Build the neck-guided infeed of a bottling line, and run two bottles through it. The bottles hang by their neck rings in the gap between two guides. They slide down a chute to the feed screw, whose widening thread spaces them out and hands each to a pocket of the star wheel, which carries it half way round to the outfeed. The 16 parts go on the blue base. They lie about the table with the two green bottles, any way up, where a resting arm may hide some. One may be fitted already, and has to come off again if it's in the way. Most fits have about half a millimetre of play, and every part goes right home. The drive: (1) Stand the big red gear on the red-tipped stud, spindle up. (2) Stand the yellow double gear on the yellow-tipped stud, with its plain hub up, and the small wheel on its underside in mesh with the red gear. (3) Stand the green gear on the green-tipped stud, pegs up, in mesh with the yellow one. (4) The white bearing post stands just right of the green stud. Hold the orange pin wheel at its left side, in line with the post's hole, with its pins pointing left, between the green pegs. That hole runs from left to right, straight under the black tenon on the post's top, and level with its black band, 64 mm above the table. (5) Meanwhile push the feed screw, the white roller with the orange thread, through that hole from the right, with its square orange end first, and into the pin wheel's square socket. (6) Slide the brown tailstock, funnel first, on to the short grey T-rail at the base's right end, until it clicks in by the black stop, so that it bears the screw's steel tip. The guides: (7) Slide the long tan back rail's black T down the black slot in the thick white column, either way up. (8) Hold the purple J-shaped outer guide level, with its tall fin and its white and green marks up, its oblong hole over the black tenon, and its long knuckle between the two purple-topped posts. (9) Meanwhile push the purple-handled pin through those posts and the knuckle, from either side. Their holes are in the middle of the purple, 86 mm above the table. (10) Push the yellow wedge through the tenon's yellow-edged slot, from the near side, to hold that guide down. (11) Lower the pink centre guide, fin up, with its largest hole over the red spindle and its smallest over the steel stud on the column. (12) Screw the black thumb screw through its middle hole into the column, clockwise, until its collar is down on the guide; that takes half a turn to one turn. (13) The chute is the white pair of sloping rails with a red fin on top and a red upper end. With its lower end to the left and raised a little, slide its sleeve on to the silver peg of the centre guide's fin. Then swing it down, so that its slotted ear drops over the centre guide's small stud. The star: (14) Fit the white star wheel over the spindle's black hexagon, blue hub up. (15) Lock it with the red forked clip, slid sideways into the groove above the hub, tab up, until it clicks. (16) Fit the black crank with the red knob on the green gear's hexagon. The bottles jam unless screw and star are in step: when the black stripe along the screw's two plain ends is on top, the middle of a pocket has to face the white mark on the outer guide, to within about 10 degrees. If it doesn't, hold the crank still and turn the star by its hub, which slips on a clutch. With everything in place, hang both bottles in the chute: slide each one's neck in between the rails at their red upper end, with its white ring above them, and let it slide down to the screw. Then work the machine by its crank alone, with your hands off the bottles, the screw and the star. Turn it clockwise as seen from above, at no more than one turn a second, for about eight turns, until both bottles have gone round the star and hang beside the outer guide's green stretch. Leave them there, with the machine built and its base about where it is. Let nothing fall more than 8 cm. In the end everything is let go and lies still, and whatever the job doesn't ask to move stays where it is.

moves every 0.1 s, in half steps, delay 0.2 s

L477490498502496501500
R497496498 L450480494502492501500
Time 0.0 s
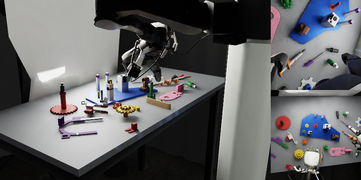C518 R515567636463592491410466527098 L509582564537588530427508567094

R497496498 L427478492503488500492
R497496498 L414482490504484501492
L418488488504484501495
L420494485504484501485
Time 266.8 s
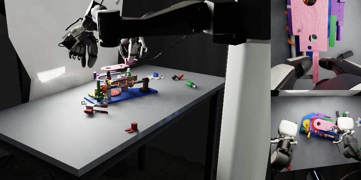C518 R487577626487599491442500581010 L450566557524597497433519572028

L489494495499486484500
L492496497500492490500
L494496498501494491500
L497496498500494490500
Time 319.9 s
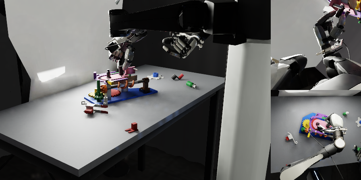C518 R533558631400493500497540408030 L482584620506600493436509577024

L502498501499460502500
L502500501499462502500
L503500500499462502500
L503500500497460500500
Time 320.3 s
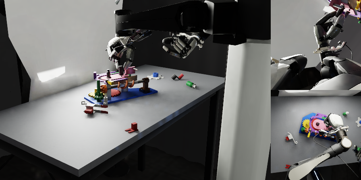C518 R533558631400493500497540408030 L482584619507600494418509556024

L503498500497460500500
L502498501500460500500
L503500500500462500500
L503500500497464500500
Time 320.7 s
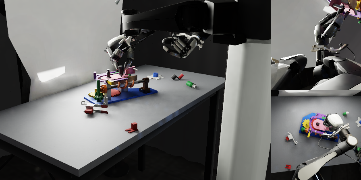C518 R533558631400493500497540408030 L482584620508600496406509532024

L504500498497466500500
L506500499498478499500
L504500498498492499500
L504502498
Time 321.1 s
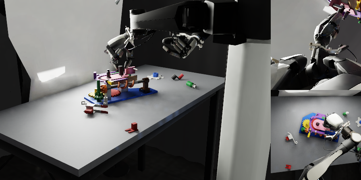C518 R533558631400493500497540408030 L482584620508600499401508509024

L502502497
L502502497
L502502497
L502502497
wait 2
L497502493498500499496
L496504488
L494506484
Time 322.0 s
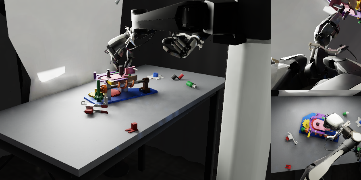C518 R533558631400493500497540408030 L482583620508600500401508507025

L496506485
L498504489496498499484
L497502500499500502484
L497500505502502501491
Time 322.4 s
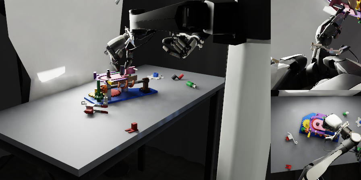C518 R533558631400493500497540408030 L482584617510600498401510506020

L498498506
L498498506
L497500505
L498500503
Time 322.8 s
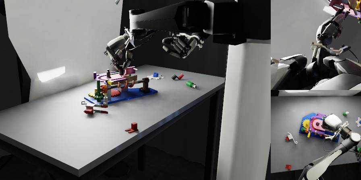C518 R533558631400493500497540408030 L482584617510599497401510506011

L498498506502516501500
L500498510502532501500
L500500510502540501500
L499500512503540500500
